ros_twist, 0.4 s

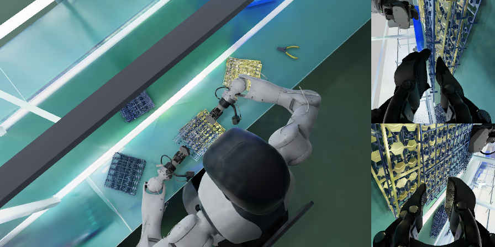R 291 -157 83, -12 85 -50, -7 50 86, 26. L 261 38 66, 14 -97 -22, -4 21 -98, 6. Camera 194 101 1394, 13 -11 -99, -66 -75 0

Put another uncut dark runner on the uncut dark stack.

right_twist: {linear: {x: 0.004, y: -0.135, z: 0.095}, angular: {x: -0.09, y: 0.00, z: -0.07}}
right_gripper: {position: 0.026}
left_twist: {linear: {x: -0.002, y: 0.001, z: 0.157}, angular: {x: 0.01, y: 0.00, z: 0.02}}
left_gripper: {position: 0.000}
